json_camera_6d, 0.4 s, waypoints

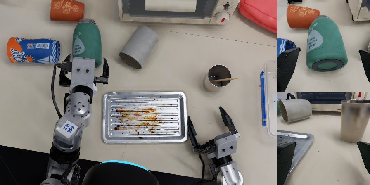R 172 61 917, -31 -92 25, 95 -29 12, 82. L -128 -83 897, 3 -79 62, 99 10 9, 82. Camera 940, 0 -25 -97
{"right": {"position": [0.172, 0.061, 0.917], "rotation": [0.033, -0.269, -0.962, 0.949, -0.294, 0.115], "gripper": 0.082}, "left": {"position": [-0.128, -0.083, 0.897], "rotation": [0.133, -0.609, -0.782, 0.991, 0.102, 0.089], "gripper": 0.082}}

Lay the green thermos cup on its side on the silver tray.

{"right": {"position": [0.172, 0.061, 0.917], "rotation": [0.033, -0.269, -0.962, 0.949, -0.294, 0.115], "gripper": 0.082}, "left": {"position": [-0.136, -0.106, 0.951], "rotation": [0.125, -0.698, -0.705, 0.985, 0.002, 0.172], "gripper": 0.082}}
